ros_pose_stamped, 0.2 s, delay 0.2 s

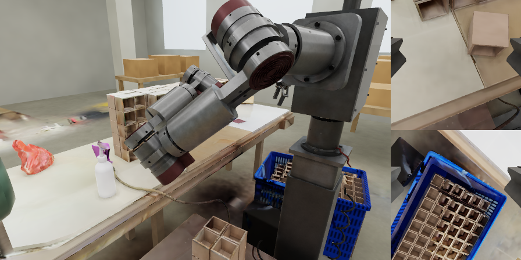R 308 -463 189, 28 0 -96, 63 -76 18, 82. L 446 264 146, 55 -24 -80, -34 -94 4, 83. Camera -202 844 507, 62 -70 -35, -75 -66 0
right_pose: {position: {x: 0.3076, y: -0.4631, z: 0.1891}, orientation: {x: 0.928, y: 0.346, z: 0.134, w: 0.047}}
right_gripper: {position: 0.0823}
left_pose: {position: {x: 0.4459, y: 0.2641, z: 0.1464}, orientation: {x: 0.935, y: -0.157, z: 0.308, w: 0.075}}
left_gripper: {position: 0.0826}

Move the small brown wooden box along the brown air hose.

right_pose: {position: {x: 0.3078, y: -0.4631, z: 0.1892}, orientation: {x: 0.928, y: 0.345, z: 0.134, w: 0.047}}
left_pose: {position: {x: 0.4502, y: 0.2041, z: 0.1253}, orientation: {x: 0.903, y: -0.194, z: 0.375, w: 0.078}}
